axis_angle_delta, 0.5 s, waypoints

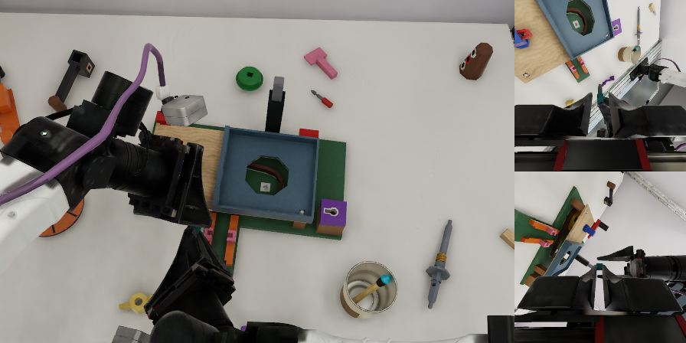R 220 80 182, 81 42 -40, 12 55 83, 12. L 255 75 192, 14 -64 -76, -41 -73 54, 35. Camera -12 22 863, 44 -4 -90, -1 -100 4

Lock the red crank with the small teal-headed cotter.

right rotation: -0.94 0.32 0.07 0.5; gripper: 0.0
left position: -0.3 1.3 1.6; rotation: -0.51 -0.71 -0.49 0.4; gripper: 3.8
